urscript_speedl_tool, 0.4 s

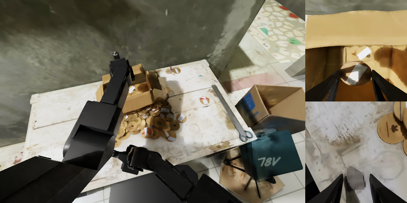R -108 668 74, -40 91 9, 22 0 98, 44. L -144 549 435, -11 93 35, 94 -1 33, 54. Base. Camera 688, 0 87 49, 100 -1 0

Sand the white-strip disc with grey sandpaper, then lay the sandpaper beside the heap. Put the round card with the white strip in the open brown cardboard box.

speedl(in_tool([-0.012, -0.019, -0.012, 0.03, -0.05, 0.00]), a=5) # right
rq_move(135) # right
speedl(in_tool([-0.037, -0.036, 0.112, 0.05, -0.01, -0.02]), a=5) # left
rq_move(131) # left
set_base([0.000, 0.000, 0.000])
